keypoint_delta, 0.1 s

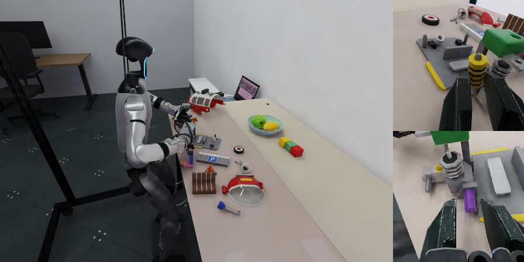R -35 545 799, 22 43 88, 93 17 -32, 21. L -28 531 917, 59 11 -80, -76 -26 -60, 13. Camera 587, 0 53 85, 100 0 0

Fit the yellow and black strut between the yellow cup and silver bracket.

R500500500496499502504500499 L491502497514493510494489494
